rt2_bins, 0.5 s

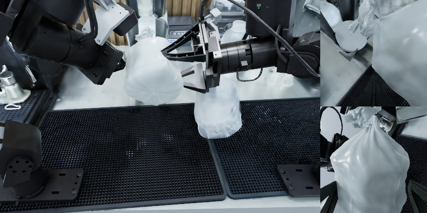R 136 19 209, 5 98 -20, 45 -20 -87, 96. L 154 125 208, 64 -47 -60, -69 -70 -19, 0. Camera -237 51 427, 76 -1 -65, -2 -100 0

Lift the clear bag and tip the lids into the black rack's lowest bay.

0 117 127 113 121 92 96 8 132 123 116 132 111 87 255
